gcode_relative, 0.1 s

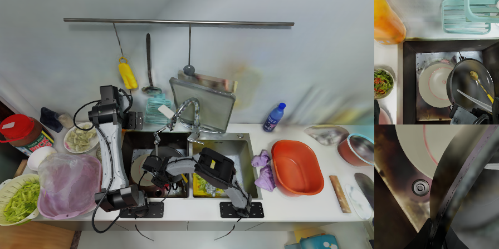R 156 164 170, 12 23 -97, 88 -47 0, 8. L 282 273 509, 50 -1 -87, -1 -100 0, 98. Camera -185 41 1178, 56 -2 -83, 0 -100 2

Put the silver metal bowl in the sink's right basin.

T1 G91 G1 X-6.8 Y-1.1 Z15.8 A-1.9 B-0.9 C3.2 S0.0
